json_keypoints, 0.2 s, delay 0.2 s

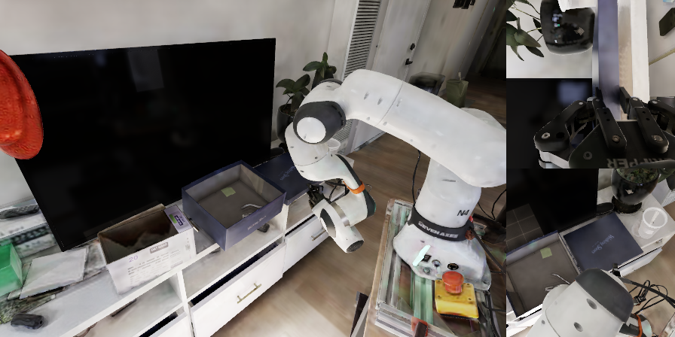R 402 -263 48, 72 -69 -1, -1 1 -100, 29. Camera 156 681 736, 41 -74 -53, -86 -50 3
{"arm": {"points": [314.7, -180.2, 50.1, 401.8, -263.2, 72.8, 401.3, -262.8, 24.0]}}

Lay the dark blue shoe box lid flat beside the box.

{"arm": {"points": [311.3, -184.4, 16.7, 394.6, -271.0, 24.8, 394.3, -270.8, 4.8]}}
